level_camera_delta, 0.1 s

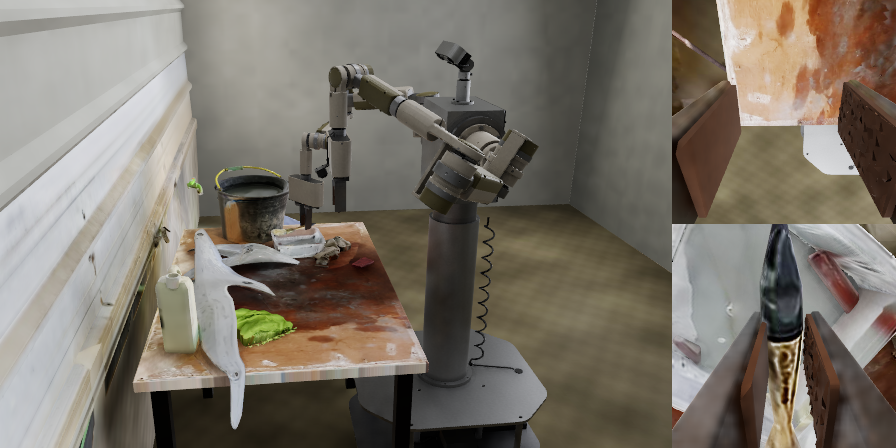R -105 735 2005, -2 100 -1, 71 0 -71, 15. L 8 462 1415, 1 100 -2, -10 2 99, 46. Camera 835, 0 34 94, 100 0 0

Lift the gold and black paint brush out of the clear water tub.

R525467469495495505485 L500500500500500500499
